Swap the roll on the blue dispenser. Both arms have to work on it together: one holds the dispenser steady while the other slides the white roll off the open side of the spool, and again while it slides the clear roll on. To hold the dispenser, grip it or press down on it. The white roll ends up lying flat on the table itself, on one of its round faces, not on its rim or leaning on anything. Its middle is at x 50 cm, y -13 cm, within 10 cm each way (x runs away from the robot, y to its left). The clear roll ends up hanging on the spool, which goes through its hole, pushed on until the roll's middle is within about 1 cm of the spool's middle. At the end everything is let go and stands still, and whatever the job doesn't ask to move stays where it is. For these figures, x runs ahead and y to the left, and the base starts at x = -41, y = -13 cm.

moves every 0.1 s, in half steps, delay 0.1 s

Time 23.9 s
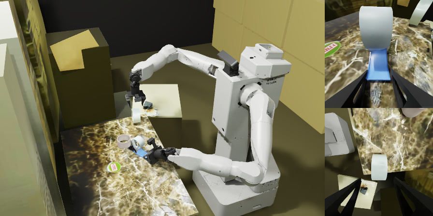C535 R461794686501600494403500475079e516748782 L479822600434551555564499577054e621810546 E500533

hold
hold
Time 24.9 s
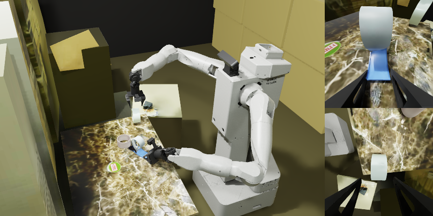C535 R460795686501600493403499476076e516749782 L479822600434551555564499577054e621810546 E500533

R499536504
R501528503501502498493
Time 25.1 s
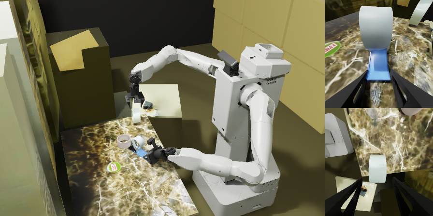C535 R459798687500600493403498477072e516750782 L479822600434551555564499577054e621810546 E500533

R499520502
R501512498500500500492
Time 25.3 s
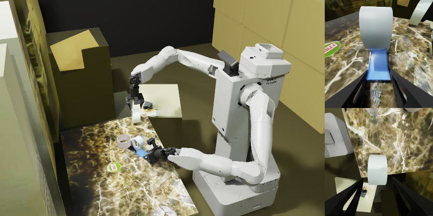C535 R459800687500600493403499477067e516751783 L479822600434551555564499577054e621810546 E500533

R501508498500500500494
R500506500501500498474
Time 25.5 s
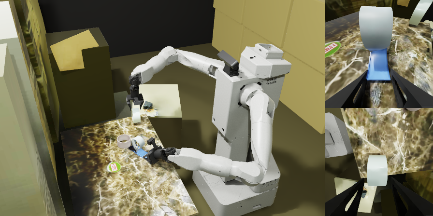C535 R459801687500600493403499477062e516752782 L479822600434551555564499577054e621810546 E500533

R500504500501500498477
R501502498502500501488e499510497
